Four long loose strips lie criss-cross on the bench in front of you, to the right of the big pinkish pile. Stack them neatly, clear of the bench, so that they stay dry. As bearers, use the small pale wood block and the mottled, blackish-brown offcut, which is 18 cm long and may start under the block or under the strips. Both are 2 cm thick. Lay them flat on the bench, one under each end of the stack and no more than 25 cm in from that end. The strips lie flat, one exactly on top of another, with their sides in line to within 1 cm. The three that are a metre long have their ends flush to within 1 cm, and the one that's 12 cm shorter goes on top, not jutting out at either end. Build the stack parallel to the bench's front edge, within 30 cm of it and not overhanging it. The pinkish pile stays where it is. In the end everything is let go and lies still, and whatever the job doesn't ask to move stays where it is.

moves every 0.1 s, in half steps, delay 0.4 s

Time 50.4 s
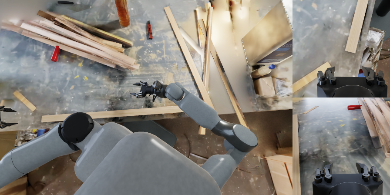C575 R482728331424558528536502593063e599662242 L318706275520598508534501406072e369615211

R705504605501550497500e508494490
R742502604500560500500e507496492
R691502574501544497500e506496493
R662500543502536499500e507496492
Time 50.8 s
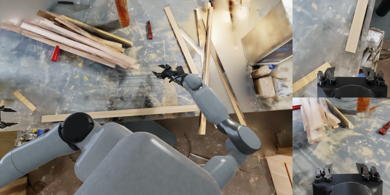C575 R522730365442559557571501571063e601661241 L318706275520598508534501406072e369615211

R655498538503536501500e504498494
R644500527501532497500e504498494
R563498509499514498500e503498497
R510498502
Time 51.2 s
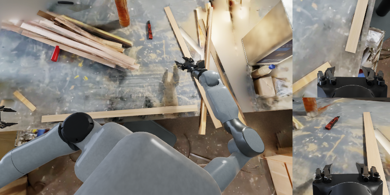C575 R560730381464559573589500545063e602660239 L318706275520598508534501406072e369615211

hold
hold
hold
hold
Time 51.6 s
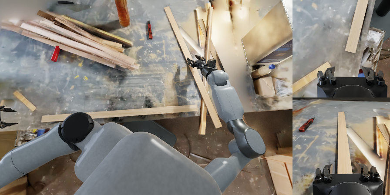C575 R580730385476558578595499530063e603660238 L318706275520598508534501406072e369615211

R498508501
R500516500
R499522498
R498524496
R498522496
R499520498
R499520498
